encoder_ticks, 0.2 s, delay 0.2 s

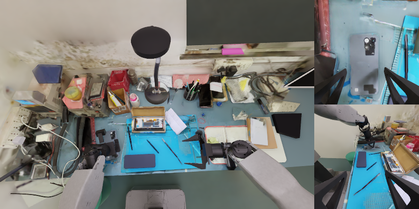R joints -13 -47 46 76 -30 23 60, 447 -167 181, 0 95 -31, 100 0 0, 89. L joints -5 4 -5 -80 27 49 -24, 502 232 36, 38 8 -92, 21 -98 1, 88. Torso joints -72. Base. Head 0 63. Camera 415 -54 774, 41 1 -91, -2 -100 -3
1900,1519,2577,2916,1704,2307,2732,89,1993,2097,1994,1139,2355,2601,1776,88,-72,0,0,2048,2048,2766

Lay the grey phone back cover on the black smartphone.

1900,1519,2577,2916,1704,2307,2732,90,1996,2102,1994,1147,2355,2596,1777,90,-72,0,0,2048,2048,2766
